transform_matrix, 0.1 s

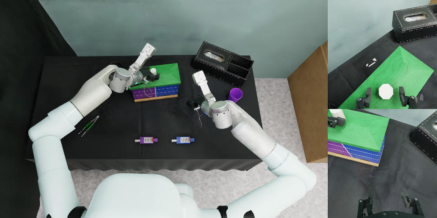R 485 -177 200, 59 24 -77, 38 -93 0, 55. L 621 16 202, 56 -43 -71, -61 -79 0, 55. Camera 46 -43 1177, 37 0 -93, 0 -100 -1
right matrix: 0.710 0.379 0.593 0.485 0.293 -0.926 0.239 -0.177 0.640 0.004 -0.769 0.200; gripper: 0.055
left matrix: 0.561 -0.610 0.559 0.621 -0.431 -0.792 -0.432 0.016 0.706 0.002 -0.708 0.202; gripper: 0.055

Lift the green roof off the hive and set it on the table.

right matrix: 0.710 0.378 0.594 0.485 0.293 -0.926 0.239 -0.177 0.640 0.005 -0.768 0.200
left matrix: 0.561 -0.611 0.558 0.625 -0.431 -0.791 -0.434 0.013 0.707 0.002 -0.707 0.196
